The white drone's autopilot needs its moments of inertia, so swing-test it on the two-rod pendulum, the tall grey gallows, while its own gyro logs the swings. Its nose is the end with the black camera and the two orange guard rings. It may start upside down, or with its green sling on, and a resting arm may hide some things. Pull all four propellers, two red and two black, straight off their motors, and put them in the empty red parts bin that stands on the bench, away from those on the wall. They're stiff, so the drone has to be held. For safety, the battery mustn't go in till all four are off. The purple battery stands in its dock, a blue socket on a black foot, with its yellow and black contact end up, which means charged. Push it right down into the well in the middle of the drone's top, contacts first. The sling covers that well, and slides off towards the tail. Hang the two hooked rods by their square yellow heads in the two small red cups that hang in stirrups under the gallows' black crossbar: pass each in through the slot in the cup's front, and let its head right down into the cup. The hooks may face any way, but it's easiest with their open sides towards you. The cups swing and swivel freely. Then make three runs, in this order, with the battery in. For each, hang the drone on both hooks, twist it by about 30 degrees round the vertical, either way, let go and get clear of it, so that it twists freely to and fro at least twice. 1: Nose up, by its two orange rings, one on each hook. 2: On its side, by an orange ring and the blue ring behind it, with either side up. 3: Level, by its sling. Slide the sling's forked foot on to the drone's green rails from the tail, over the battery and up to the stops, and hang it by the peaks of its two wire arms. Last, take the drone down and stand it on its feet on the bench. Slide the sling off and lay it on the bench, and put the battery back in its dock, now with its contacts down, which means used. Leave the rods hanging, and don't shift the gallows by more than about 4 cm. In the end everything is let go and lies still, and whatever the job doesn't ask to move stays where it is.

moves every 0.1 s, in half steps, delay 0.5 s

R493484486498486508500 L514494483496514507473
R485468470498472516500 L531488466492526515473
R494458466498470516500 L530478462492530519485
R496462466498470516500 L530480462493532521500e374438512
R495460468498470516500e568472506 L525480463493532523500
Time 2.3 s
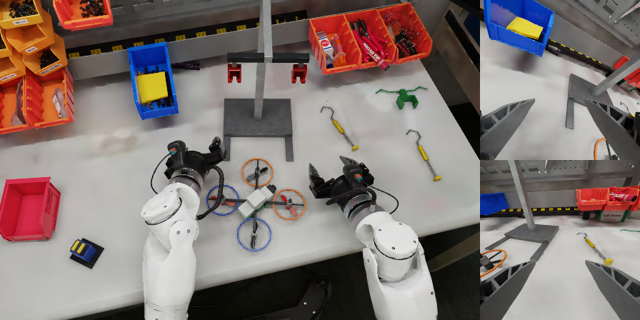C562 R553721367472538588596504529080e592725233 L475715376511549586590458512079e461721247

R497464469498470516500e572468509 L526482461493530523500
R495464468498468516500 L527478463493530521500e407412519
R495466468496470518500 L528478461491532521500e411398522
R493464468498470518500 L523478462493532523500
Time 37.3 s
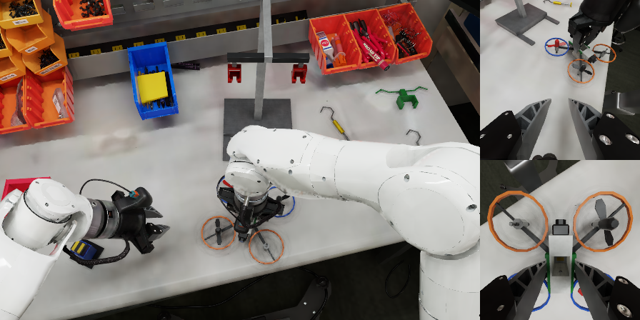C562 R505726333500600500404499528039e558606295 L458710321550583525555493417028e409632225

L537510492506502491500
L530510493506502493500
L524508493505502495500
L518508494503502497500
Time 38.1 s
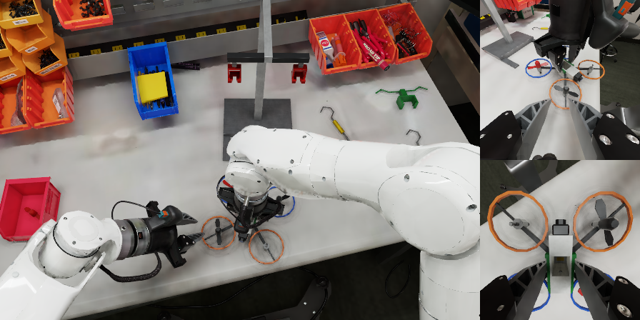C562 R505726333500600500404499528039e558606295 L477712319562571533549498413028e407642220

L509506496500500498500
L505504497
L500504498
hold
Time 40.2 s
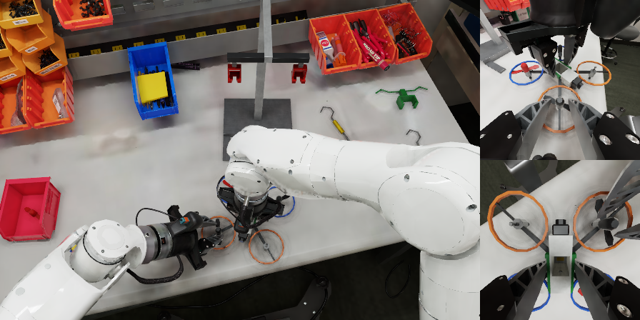C562 R505726333500600500404499528039e558606295 L487721321565567535547500412028e407641228

L500500500500500500487
hold
hold
hold
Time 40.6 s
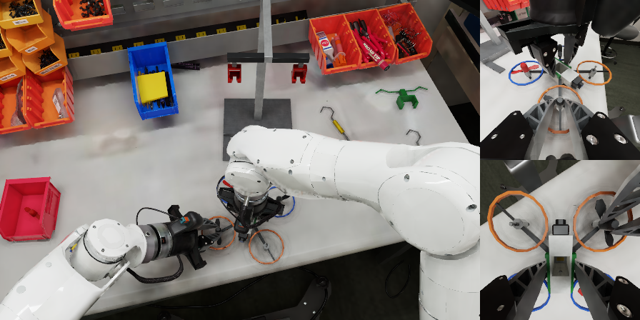C562 R505726333500600500404499528039e558606295 L487721321565567534547500412014e407640228

hold
L500488500
L500474500
L485452503500496500490
L470436505498492501490
R504502501 L474452506500492502490
L460472511499490504490
L439490506493484504490
L425490511490480506490
L453492507495488503490
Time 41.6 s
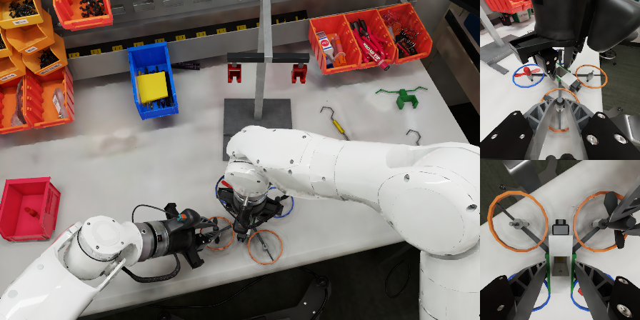C562 R505726332499600500404499527039e558606295 L485716320564569534548498412014e407641226

L453492509495488503490e499518487
L435494505490484506490
L426492509492480506490
L453492507497488503490
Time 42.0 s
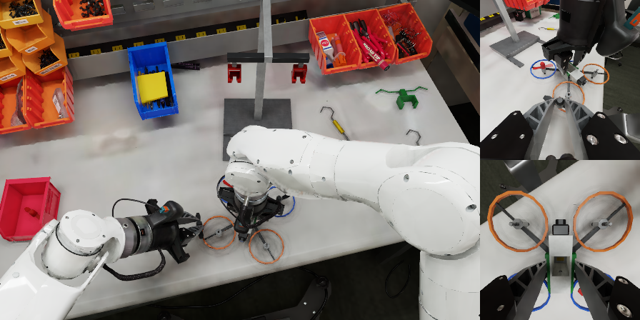C562 R505726333500600501404500528039e558606295 L475711321559572537556496417014e406644220

R500494500500490500490 L453492507495488503490
R500488502500480500490 L437492508490484506490
R497484503500476500490 L424490511492480508490
R497488505500484502490 L451492509497488505490
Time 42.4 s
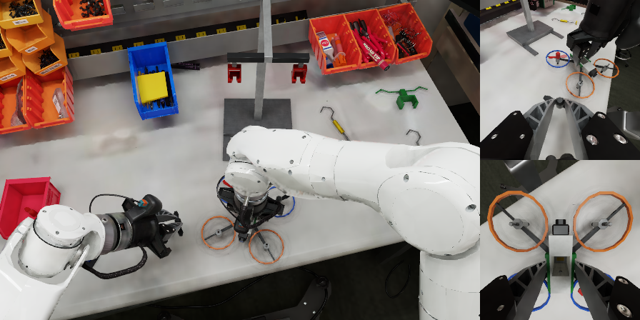C562 R505726333500600501404500528039e558606295 L465710322554576538563494423014e406646218

R499492506500484502490 L453492507495488503490
R499496504502478500490 L435494505491484504490
R497498503502476500490 L422492508490480508490
R498498500500486500490e510504509 L451494507495488505490
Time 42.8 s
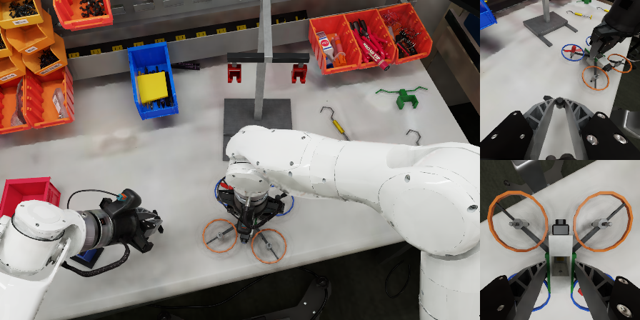C562 R505725332500600500402500520039e558606294 L453709323547579538571491430014e406647216

R498498501500486502490e512506509 L454494506495488505490
R498498501500478502490 L436496503490484506490
R498498501500476500490 L424492507490482506490
R498500501500486500490 L449494507495488505490
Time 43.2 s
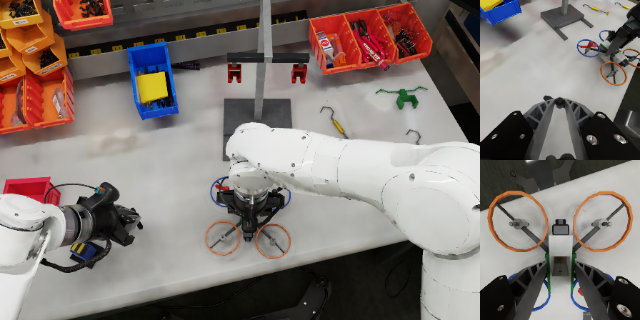C562 R505724333500600500400500503039e559606295 L440708324539584539580491440014e406646217

R497498503500484502490 L450498505493486504490
R498498501500478502490 L436498503490484506490
R498498501500476500490 L425496505490482508490
R498498501500484500490 L450498503493488504490
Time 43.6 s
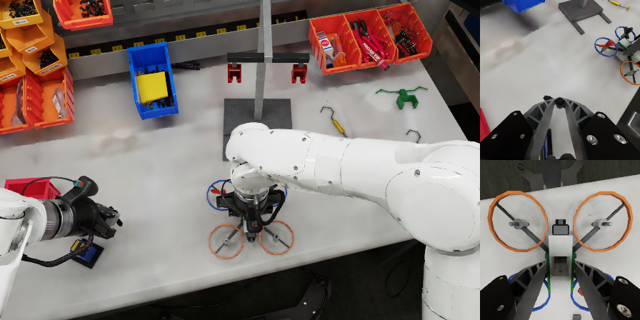C562 R504724332500600500401500489039e561606296 L428707325532587537586490449014e407643219

R498498501500486502490e514508511 L452498503493486504490e511464521
R497498503500480502490 L437498504490482506490e515456530
R496500499500476502490 L419492506489480510490
R496498499500484500490 L450496505493488504490
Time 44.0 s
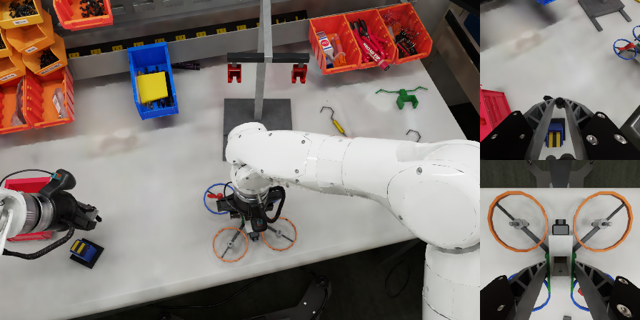C562 R504724332500600500403500475039e561607297 L416706327525590536591491459014e407638222

R498498500500484500490 L452500501491488504490
R498498501500478500490e519514517 L438498502490484506490
R498500500500476502490e524518520 L423496505490480508490e525464553
R496500499500486502490 L450500503493488504490e521468542
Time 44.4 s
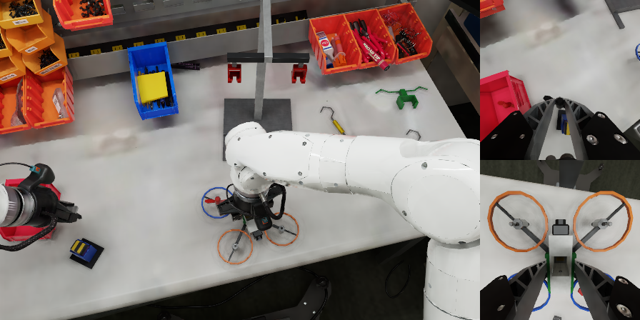C562 R504724333500600500408500461039e563608298 L404705328518593533595493470014e409632226

R497500497500484502490 L445500499490488506490
R498498500500478500490 L436500501488484506490
R498498500498476500490 L423500505488480507490
R496498501500486502490 L452502503493488504490
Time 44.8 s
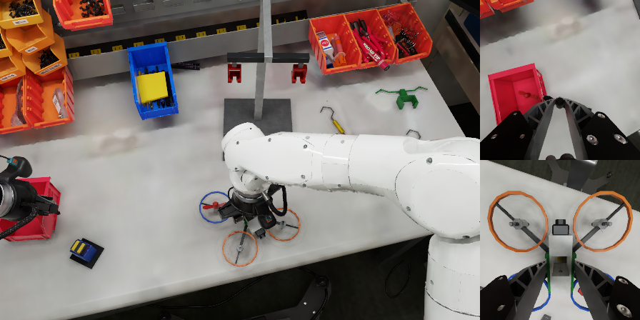C562 R504724333500600500415500448039e565610300 L393704329511595529598494480014e412627233

R498498501500484502490e519518515 L472534504495494503490
R498500500500472500490 L481562504498494501490e504518528
R497500497500476502490 L485560503496496501490e504514526
R495498497500482502490 L489556495495498503490
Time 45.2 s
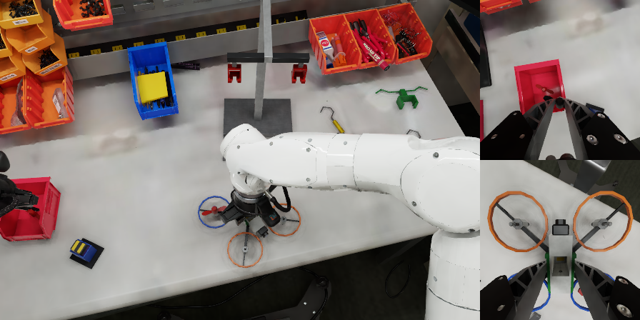C562 R503724332500600500423500436039e568612302 L381703329505597524600497491014e416624243

R499498498500482502490 L498554501
R499500498498484501490 L506550501
R498500500498490500490e474468478 L504540501
R506496510503492497490 L504532501e505506514
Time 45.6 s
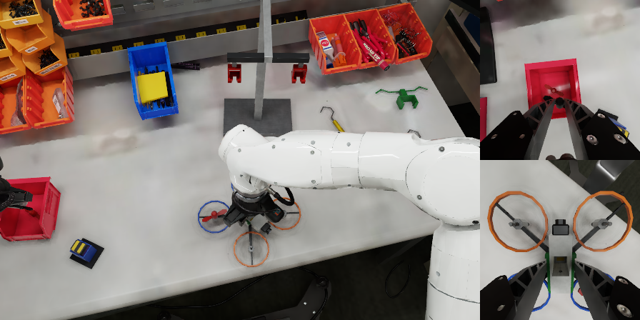C562 R503724332500600500434500425039e570616305 L375709331502598522600498496014e417626250

R506498510502494499490 L502528500e507502514
R505498505502494500490 L499522496
R503498503502480500490 L499512498498500500515
R500498500500466500490e480478481 L500506498498500500515
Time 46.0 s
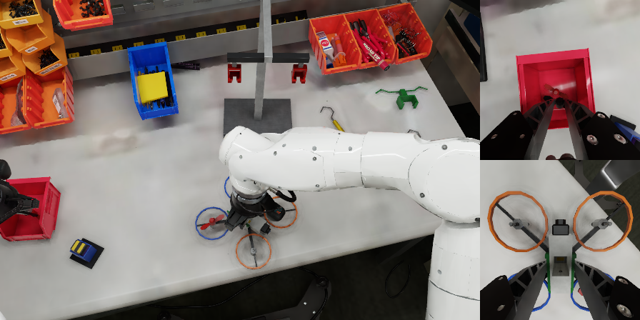C562 R502724331499600498444498417039e571617306 L374719331501598521600500497014e417629252

R506498501500462498490 L498502500500500500512
R505498503502464499490
R498498500500464500490e505504503
R497500495498462501490e497498497 Le508490508
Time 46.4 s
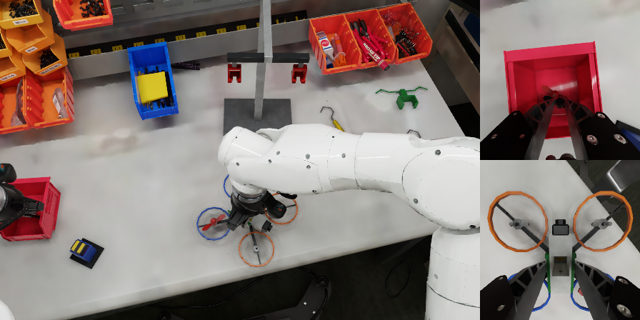C562 R502724331499600499451499413039e568613303 L374723331501598521600499497015e417630253

R500500500500462500490 Le510490511
R504498501502462499490 L497498497
R500500498500464500490
R502502499500468500490e474478478
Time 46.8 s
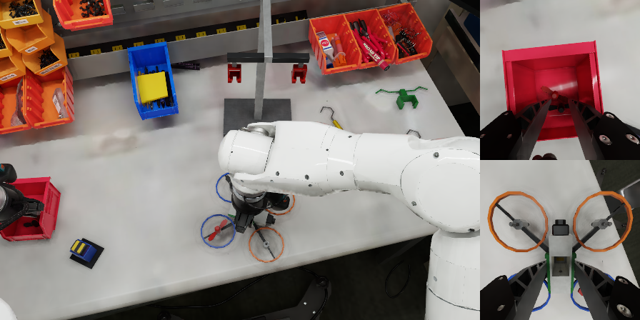C562 R502724331500600500476500403039e567612302 L374723331502598521600499497028e417630254

R503508503500474500490e471480477
R508510508503478497490
R506508508502488499490
Le508492508
